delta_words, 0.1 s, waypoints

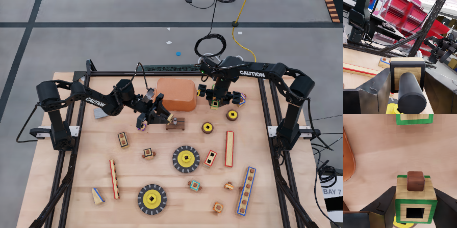R 182 960 470, -10 98 -18, 97 5 -22, 31. L -25 835 352, 89 1 -46, -41 -44 -80, 31. Camera 1021, -1 91 41, 100 1 0

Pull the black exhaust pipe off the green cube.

R right 3 down 21 away 5 tipnear 3 cw 3 tipright 2 close 31 L cw 1 close 31
